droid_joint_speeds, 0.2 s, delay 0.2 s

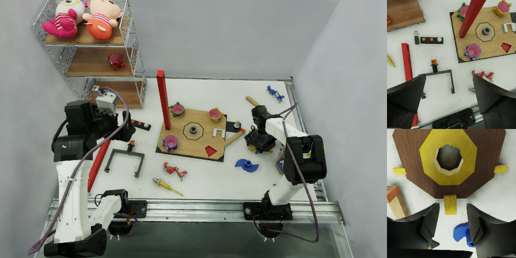R joints 6 98 58 -43 13 56, 293 -284 25, 15 -21 -97, -77 -64 2, 49. L joints 6 53 72 -58 23 10, 235 274 295, 76 -31 -57, -31 -95 10, 86. Camera -160 31 953, 51 -2 -86, 1 -100 3

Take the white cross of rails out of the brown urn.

[-0.16, -0.15, 0.62, -0.84, 0.02, -1.17, 0.75, 0.00, 0.00, 0.00, 0.00, 0.00, 0.00, 0.00]
